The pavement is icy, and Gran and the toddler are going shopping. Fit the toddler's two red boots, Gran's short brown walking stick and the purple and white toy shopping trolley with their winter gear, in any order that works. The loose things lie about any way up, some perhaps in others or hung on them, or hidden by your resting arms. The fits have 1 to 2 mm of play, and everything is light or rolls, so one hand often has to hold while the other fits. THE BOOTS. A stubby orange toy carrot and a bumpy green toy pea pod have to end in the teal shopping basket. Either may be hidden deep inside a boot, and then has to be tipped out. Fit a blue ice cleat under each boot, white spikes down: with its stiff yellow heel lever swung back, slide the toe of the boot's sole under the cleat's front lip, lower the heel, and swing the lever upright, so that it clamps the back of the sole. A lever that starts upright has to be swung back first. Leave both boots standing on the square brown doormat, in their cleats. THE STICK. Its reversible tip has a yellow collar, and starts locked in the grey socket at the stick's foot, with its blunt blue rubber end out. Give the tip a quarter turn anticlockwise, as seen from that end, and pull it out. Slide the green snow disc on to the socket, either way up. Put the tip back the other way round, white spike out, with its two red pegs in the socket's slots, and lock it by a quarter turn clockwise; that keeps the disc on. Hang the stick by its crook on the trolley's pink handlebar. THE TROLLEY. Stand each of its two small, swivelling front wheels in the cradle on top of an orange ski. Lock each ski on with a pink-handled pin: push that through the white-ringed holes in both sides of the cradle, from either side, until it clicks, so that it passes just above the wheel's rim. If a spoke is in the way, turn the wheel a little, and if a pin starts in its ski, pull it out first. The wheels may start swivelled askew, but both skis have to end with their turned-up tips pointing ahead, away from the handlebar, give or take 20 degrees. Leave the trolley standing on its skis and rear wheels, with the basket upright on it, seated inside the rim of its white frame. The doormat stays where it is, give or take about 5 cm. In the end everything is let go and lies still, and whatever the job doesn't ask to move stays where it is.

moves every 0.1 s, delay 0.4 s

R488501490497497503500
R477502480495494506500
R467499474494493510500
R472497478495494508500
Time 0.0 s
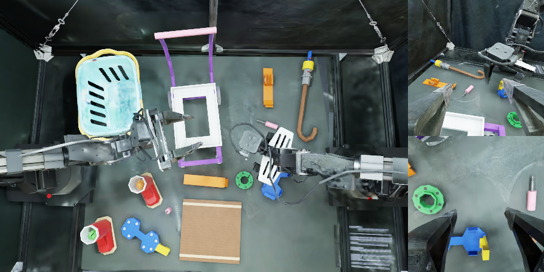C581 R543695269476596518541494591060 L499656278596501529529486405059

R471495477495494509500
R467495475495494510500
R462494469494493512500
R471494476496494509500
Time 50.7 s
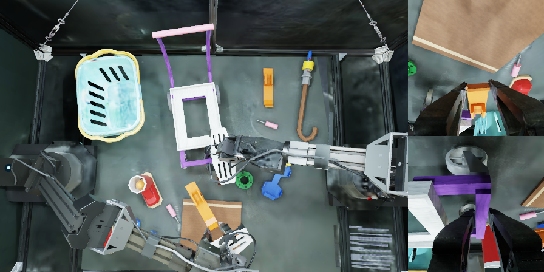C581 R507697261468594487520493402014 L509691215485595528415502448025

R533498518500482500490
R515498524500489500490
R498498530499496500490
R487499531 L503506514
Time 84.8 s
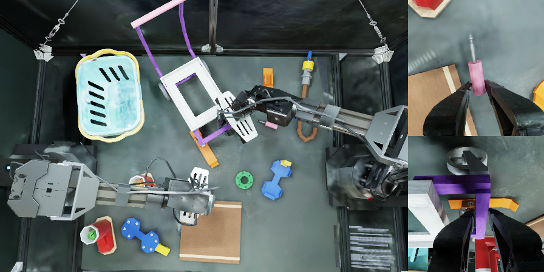C581 R516699285472594481552498415014 L492706238474596504523502597014

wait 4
L499501503499508499490
L499501507497515498490
L497502510496519498490
L495504512496519498490
L494505514497519498490
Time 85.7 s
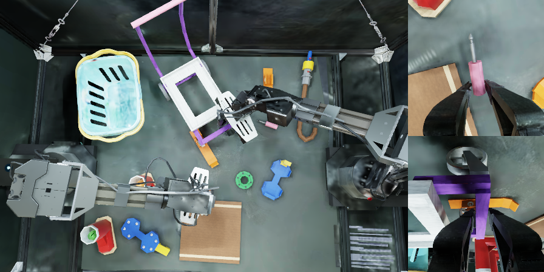C581 R516699285472594481552498415014 L493705237475597504526502597014

L494505514497520498490
L493505514498520498490
L493505514498519498490
L493505513498519498490
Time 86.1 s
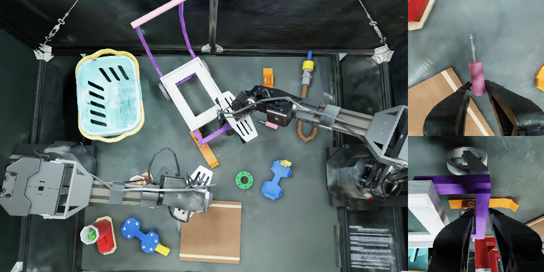C581 R516699285472594481552498415014 L492705239480598505551506586014

L492505514498520498490
L492505514499520499490
L492506514499520499490
L492506514500520499490
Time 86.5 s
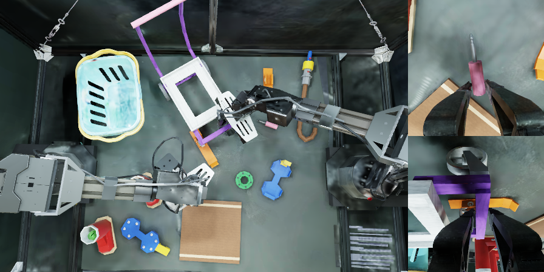C581 R516699285472594481552498415014 L491705242486599505572507569014

L492506514500520498490
L492506513500520498490
L491506513500520498490
L491506513500520499490
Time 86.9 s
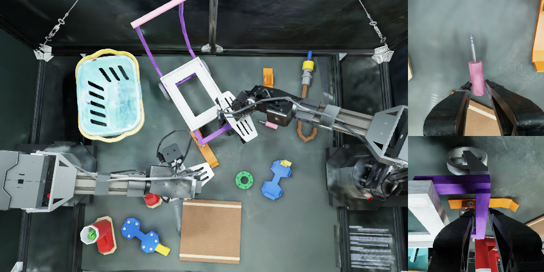C581 R516699285472594481552498415014 L489705246491599506588505547014

L491506513501520499490
L491506513501520499490
L491506513501520499490
L490506512502520499490
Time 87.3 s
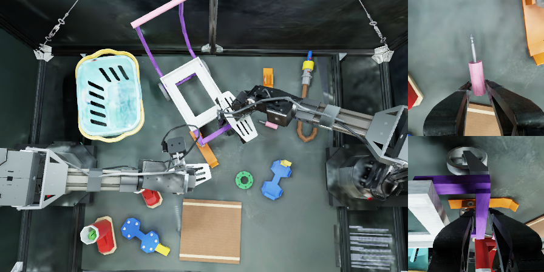C581 R516699285472594481552498415014 L488705249496600507597503524014

L490506512502520498490
L490506512502520498490
L491506513502520499490
L490506512503520499490
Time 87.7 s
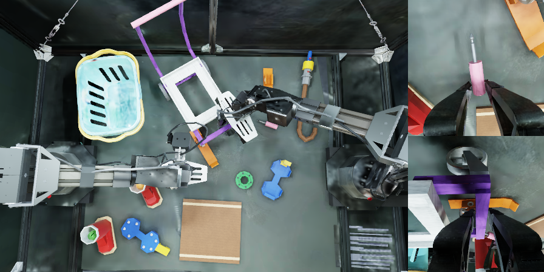C581 R516699285472594481552498415014 L486706252501600508600500497014

L490506512503520499490
L490506511503520499490
L490507511504520499490
R500502500 L490507511504520499490
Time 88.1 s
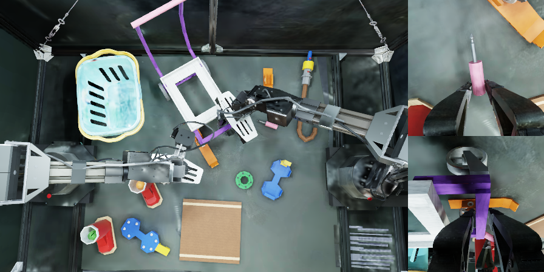C581 R516699285472594481552498415014 L483706255507599510594496467014

R501506499 L490506510504521499490
R502508499 L490506511504520499490
R503510498 L489507510504520500490
R504509498 L489507511505520500490
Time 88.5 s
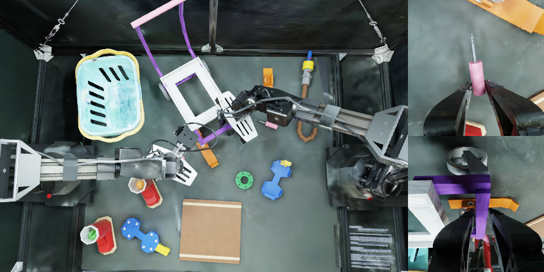C581 R516699285472594481552498415014 L481706258513599511582496442014

R506509498 L489506510505520500490
R505508498 L491512509505518499490
R506508498 L493517508504515499490
R506508498 L494517506502510500490
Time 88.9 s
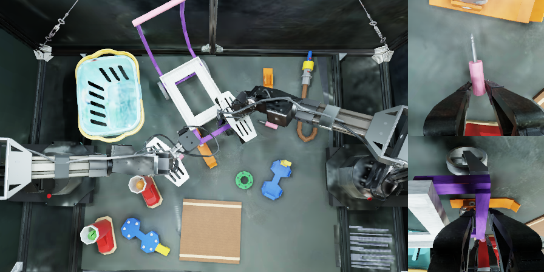C581 R515700285470594481551499414014 L478706261518598512563498422014

R506508498 L497516506501504501490
R505507498 L499516506
R505507498 L499516506500500503490
R505507498 L500515506
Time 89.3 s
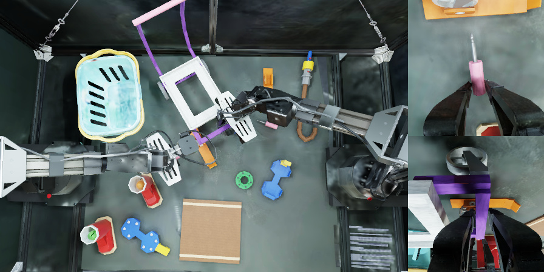C581 R515700285470594481551499414014 L477708264524596513546500411014

R505507498 L503513506
R505507498 L504512506
R505507498 L504512505
R505507498 L503510504
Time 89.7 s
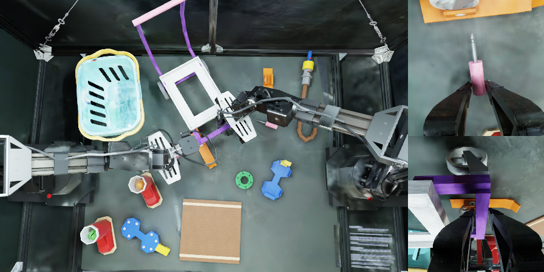C581 R515700285470593481551499414014 L477710265523597513545501410014

R505507498 L501509503
R505507498 L500507503
R505507498 L499507503
R505507498 L500507503
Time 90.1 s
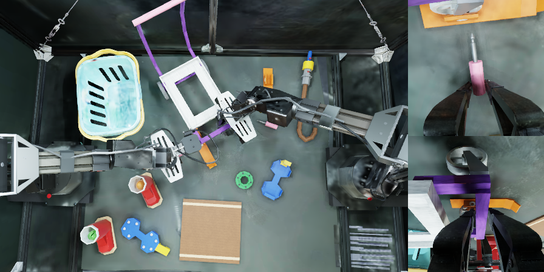C581 R515700285470593481551499414014 L479712266523597513545501410014

R505507498 L499507503
R505508498 L499506502
R505508498 L500504502
R505508498
R505508498
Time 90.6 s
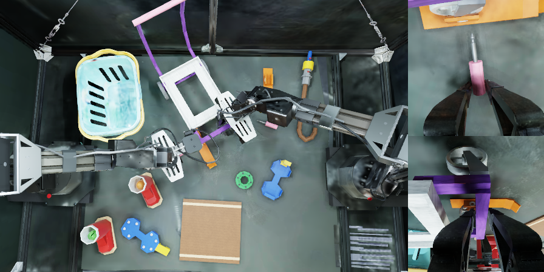C581 R515700285470593481551499414014 L479713266522597513545501411014

R506508498
R505508498
R506508498 L501500503500501500490
R505507498 L502500505501502500490
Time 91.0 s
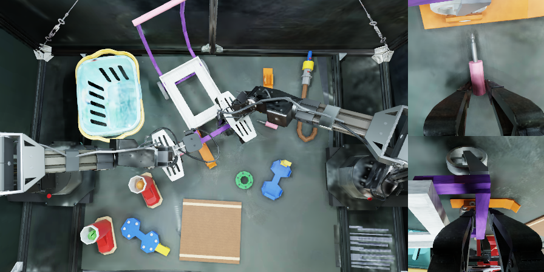C581 R515700285470593481551500414014 L479714267522597513545502411014

R505507498 L504500507501503499490
R505507498 L504500507501503499490
R506508498 L503501504
R505507498 L502500501
R505507498
R505507498
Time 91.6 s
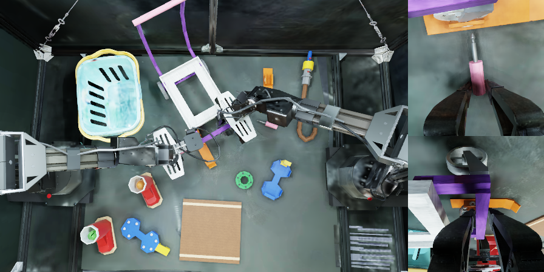C581 R515700285470593481551500414014 L480714269523596513541503409014

R505507498
R505507498
R506508498
R505507498
R505507498
R505507498
R505507498 L502500501
R505507498 L505500503
R505507499 L505500503
R505507498 L507500505
R505507498 L509499507
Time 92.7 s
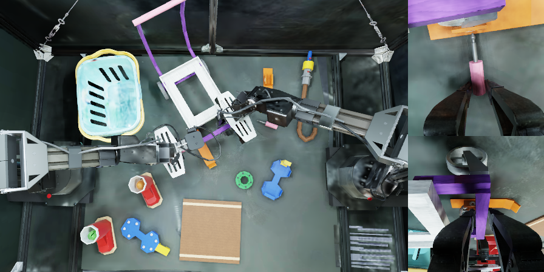C581 R515700285470593481551500414014 L481714269523596513541502409014

R505507498 L510498508
R505507498 L500500500500500500490
R505507497 L500500500
R505507497
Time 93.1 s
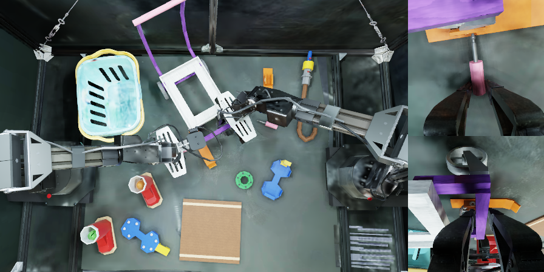C581 R515700285470593481551500414014 L481715269521597512541503409014

R505507497
R505507497 L499498499
R505507497 L496497498500498498490
R504506497 L496497498
R504506497 L494496497
R505507497 L491496496500499499490
R505507497 L492497496
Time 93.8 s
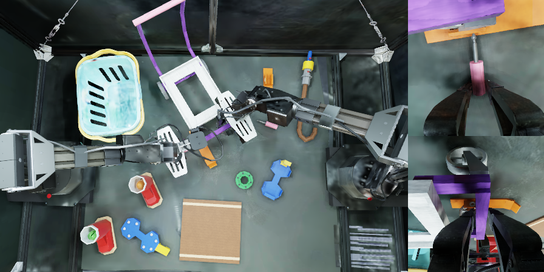C581 R515700285470594482552500414014 L481715269521597512541503409014

R505507497 L495497497
R505508497 L496499498
R504507497 L496499498
R504507497 L496499498
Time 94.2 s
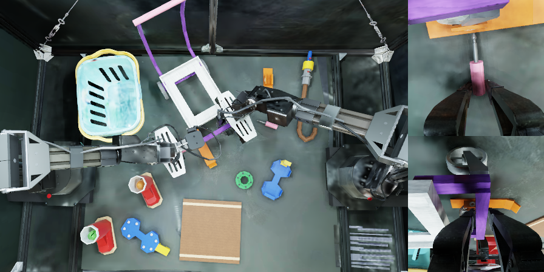C581 R515700285470594482552500414014 L480714269523597513543502410014

R505507497 L496499498
R505507497 L497499498
R505507497
R505507497
R505507497
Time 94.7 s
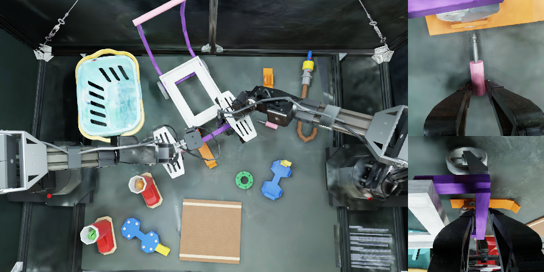C581 R515700285470594482552500414014 L479714269523597513543502410014

R505507497
R505507497 L502501502
R505507497 L505500504
R504507497 L507501505499499500490
R505507497 L506501504
R505507497 L504502504
R504507497 L503502504
R505507497 L503502504
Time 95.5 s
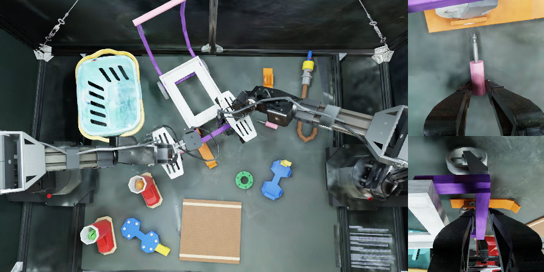C581 R515700285470594482552500414014 L479714268523597513543502410014

R505507497 L503502504
R505507497 L503502504
R504507497 L502502503
R505507497 L502500502
R505508497
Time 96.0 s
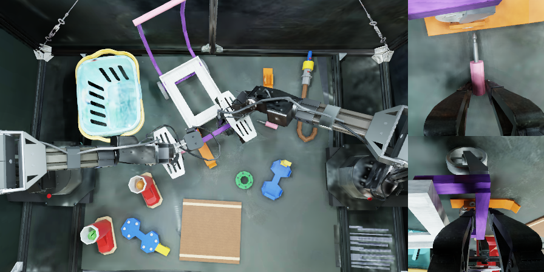C581 R515700285470594482552500414014 L480714269523597512543501410014

R505507497
R504507497
R505507497
R505507497
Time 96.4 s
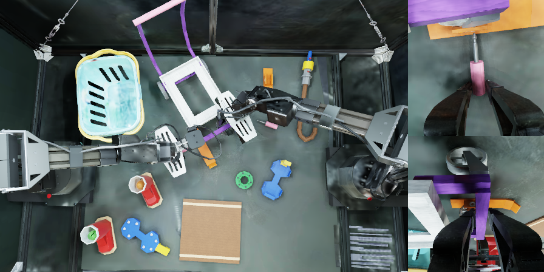C581 R515700285470594482552500414014 L481714269523597512544501410014

R504507497 L501500501
R505507497 L502500502
R504507497 L503501502
R505507497 L504500503
R505507497 L503500502
R505507497 L503499502
R504507497 L503499501
R505507497 L502499499
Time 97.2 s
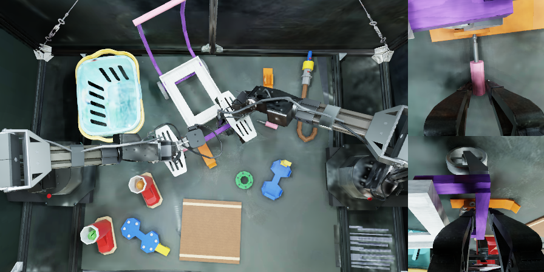C581 R515700285470594482552500414014 L481715270522597512543501410014

R504507497 L502499499
R505507497 L502499499
R504507497 L502499499
R505507497 L502498499
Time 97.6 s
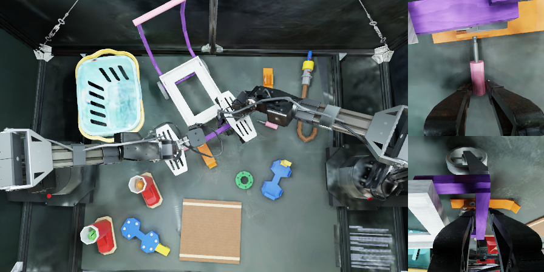C581 R515700285470594482552500414014 L482715271522597512544501410013

R505507497 L501499499
R505507497
R504507497
R504507497 L503499500
R504507497 L505499503
R505507497 L507499504
R504507497 L507501503
R505507497 L507500503
R504507497 L506500503
R505507497 L506500504
R505507497 L507500504
R504507497 L506500503
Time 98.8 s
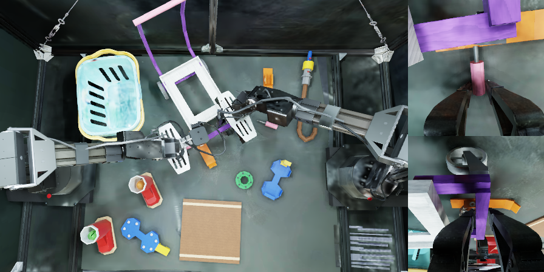C581 R515700285470594482552500414014 L484714272523597512544501410013

R505507497 L507500504
R504507497 L507500503
R505507497 L506500503
R504507497 L505499502
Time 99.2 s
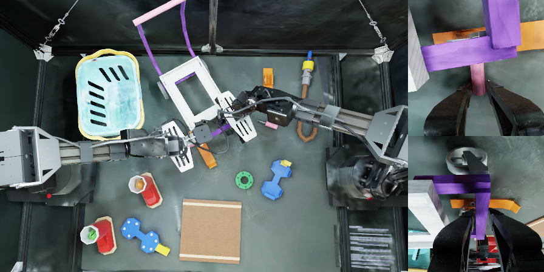C581 R515700285470594482552500414014 L486714273523597512544501410013

R504507497 L504499502
R505507497 L500500500500500500490
R505507497
R504507497
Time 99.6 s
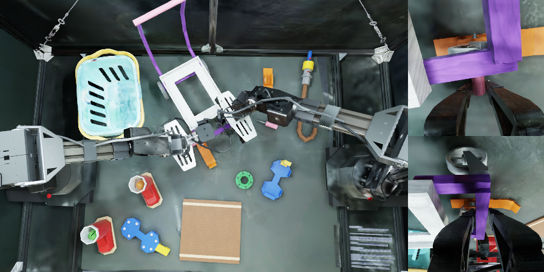C581 R515700285470594482552500414014 L488714274522597512544501410013

R504507497
R503502496498499500490 L499500500
R501498495 L498501499
R501498496498500500521 L499500500500500500518
R501499495499500500521 L498500500500500500518
R501500496499500500516 L498500500500500501514
R502500498 L497501500
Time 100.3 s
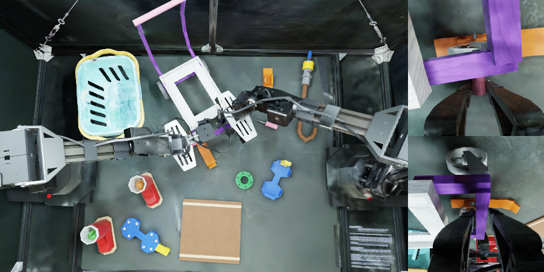C581 R516700285470593481552500415014 L488714274522597512544501410013

L497501500
R502499500 L498500499
hold
R506481504 L487486493
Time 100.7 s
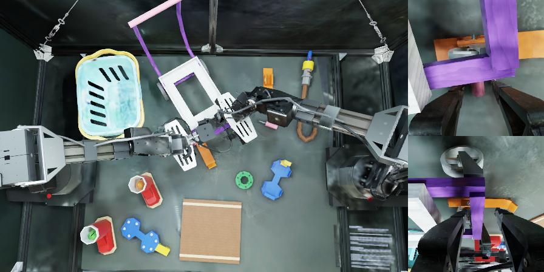C581 R516700284470593480552498415034 L488714274522597512544501410030

R513464509501499500500 L476473487
R520459517505493500500 L480477489
R523462524508488500500 L490489494
R516476520507492500500 L495499498
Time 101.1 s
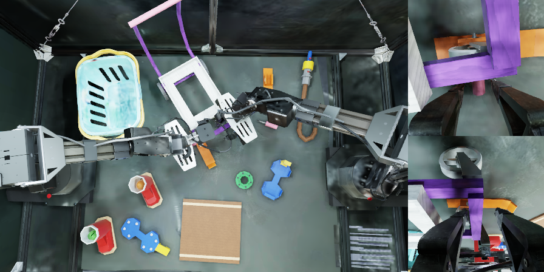C581 R516699283471593479553498415034 L486714274521597512544501410030

R515487519507490500506 L497500499
R518494521509486500506 L498500499
R523500523510483498505
R526505525510484497500
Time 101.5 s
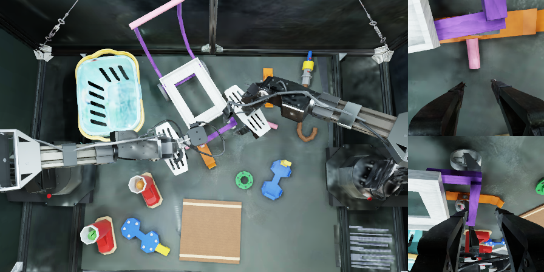C581 R524688288474595481562501421034 L482708271522597512543501410030

R527509523509483496500
R528512521509483496500
R528513521508483496500
R528513520508482496500
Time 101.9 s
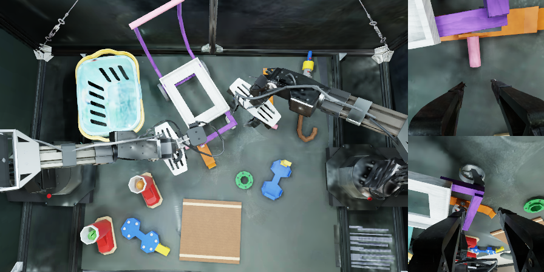C581 R530688294479597486577508437041 L482708271521597512544501410030

R528513519507482496500
R529513518507482496500
R519508513504489497500
R517507512504491497506
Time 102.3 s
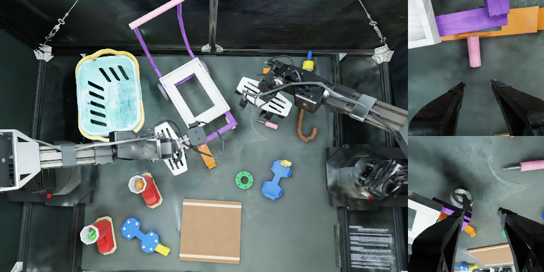C581 R540693300486599491590508458041 L482708271521597512544501410030

R517507511504489497506
R519508511503489497500
R513504510502494498500
R511504509502495498500
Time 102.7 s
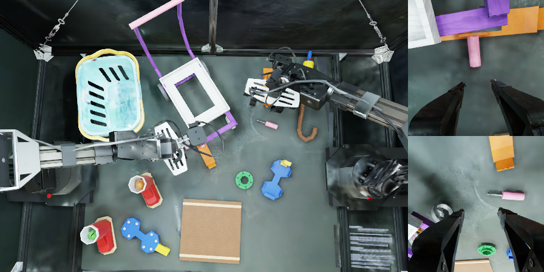C581 R547697304492599494597507476043 L482708271521597512544501410030

R510504507502494498500
R510504507502495498500
R510504507502496499500
R510504507501496499500
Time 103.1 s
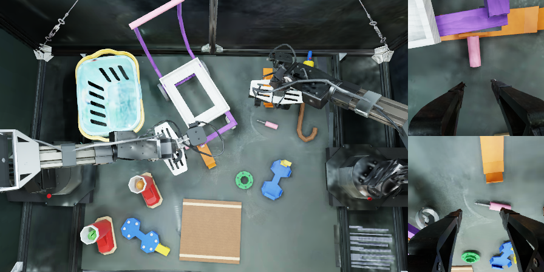C581 R551699306495600496599504488046 L482708271521597512544501410030

R509503507501496499500
R509502507502497499500
R507502505501498499500
R505501505
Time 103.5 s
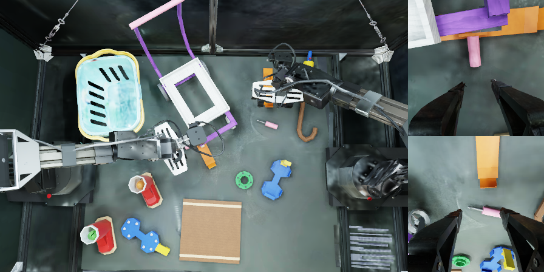C581 R554701307497600496600503495046 L482708271521597512544501410030

R503500505
R503500504
R502500504
R502500504
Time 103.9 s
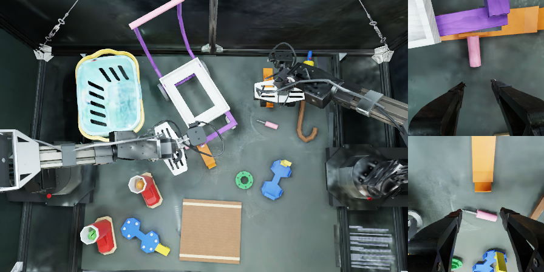C581 R556701308498600497600502499046 L482708271521597512544501410030

R502500503
R501500502
hold
hold
hold
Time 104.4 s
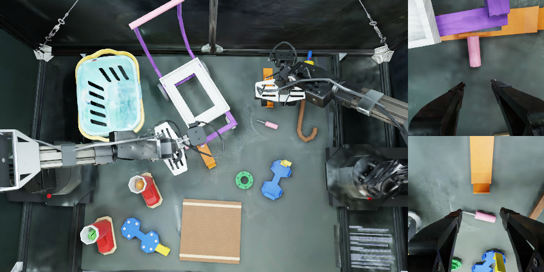C581 R556701308498600497600502498046 L482708271521597512544501410030

R500510501501500499500
R501518503
R501523502501500498500
R502523501
R501517499
R501515498
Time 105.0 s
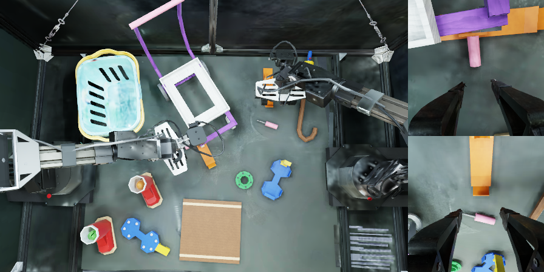C581 R556703310498600499600502499046 L482708271521597512544501410030

R501514498
R501514497
R501513497
R501513498
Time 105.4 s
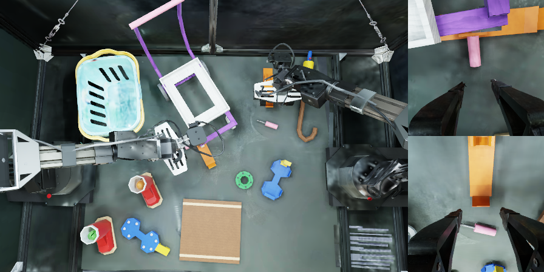C581 R557708310498600500600502499046 L482708271521597512544501410030

R501513497
R501512497
R501510497
R501508497
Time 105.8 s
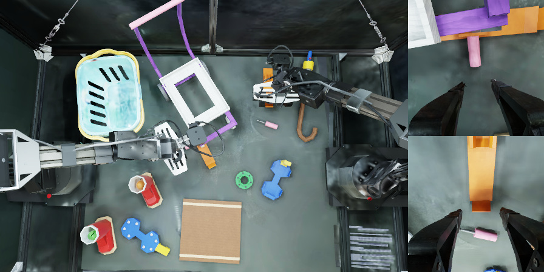C581 R557711310498600500600502499046 L482708271521597512544501410030

R501506497
R502506497
R501505497
R501504497
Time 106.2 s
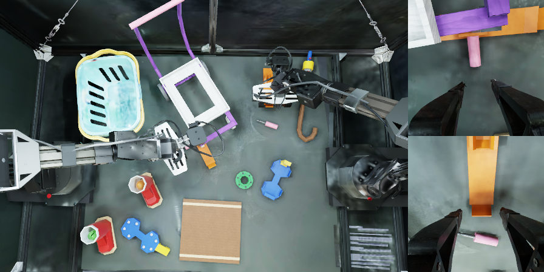C581 R557713311498600500600502499046 L482708271521597512544501410030

R500502498
R500502498
hold
hold
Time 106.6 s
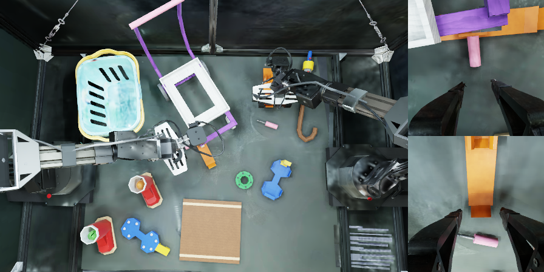C581 R557713310499600500600501498046 L482708271521597512544501410030

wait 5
R500500500500500499460
R499499500500500500460
R499500500500500500468
R499499501500500500475
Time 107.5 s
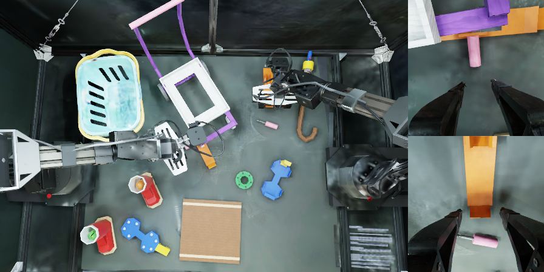C581 R557714310500600499600500498046 L482708271521597512544501410030

R498499501500500500475
R499499501500500500475
hold
hold
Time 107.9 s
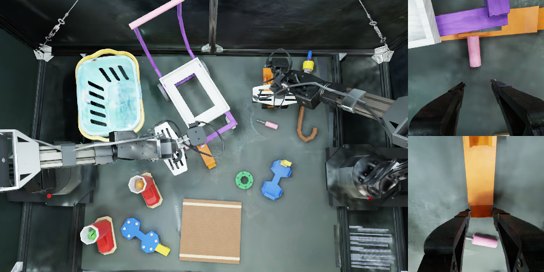C581 R557714310500600499600500498025 L482708271521597512544501410030

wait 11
R501485496500498500490 L502494501502506500500
R502471492500496500490 L504488503503513501500
R500468492501496501490 L506487503503513500500
R501471484502492502490 L509484503503513499500
R504476473501487501490 L510481503504515499500
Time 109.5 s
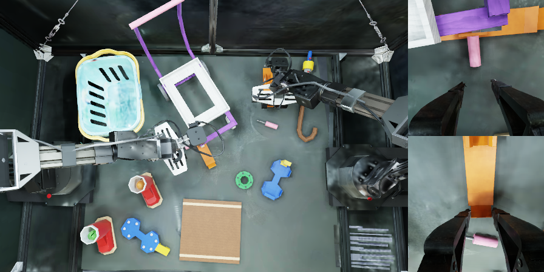C581 R557714309501600498600499498025 L481708271521597512542502409030

R506481472501487501490 L510482504504513499500
R510486468500485500490 L510481504504513499500
R514487466501484500490 L511479504504516500500
R511490472501487500490 L510482503504513499500
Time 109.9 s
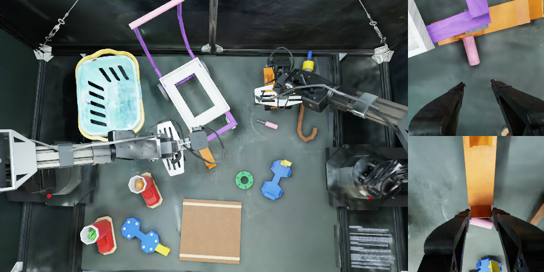C581 R558704304500600499600500508025 L482704271521597512524506403030

R513492471500486500490 L510482503504513499500
R517492468500484500490 L510481503504516499500
R514494475500488500490 L509484504503512499500
R516495474501487500490 L509484503504513499500
